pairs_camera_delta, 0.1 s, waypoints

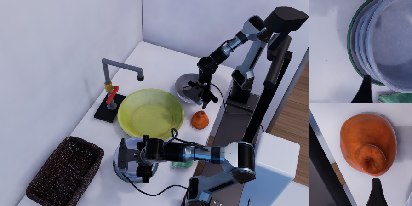R 213 0 1391, 0 68 73, -69 -53 50, 45. L -47 213 1089, -22 33 92, 0 -94 34, 70. Camera 1186, 0 -63 -78

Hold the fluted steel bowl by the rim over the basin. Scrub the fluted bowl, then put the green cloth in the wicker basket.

R: position x=+5 y=-27 z=+13 rotation rx=-4.7 ry=+6.8 rz=+9.3 grip=-1 | L: position x=+35 y=-9 z=+15 rotation rx=-2.6 ry=+4.6 rz=+11.0 grip=+1
